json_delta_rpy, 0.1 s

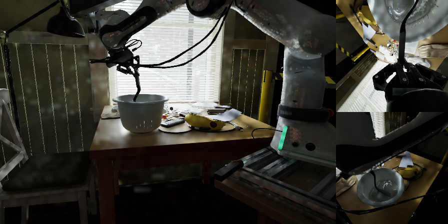R 740 152 265, 13 -65 -74, 63 64 -45, 19. Camera -257 727 322, 76 -61 -22, -62 -78 1

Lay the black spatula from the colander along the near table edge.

{"arm": {"position": {"x": -13.0, "y": -5.4, "z": 11.1}, "rotation": {"roll": 2.6, "pitch": 2.9, "yaw": 4.1}, "grip": 0.00}}
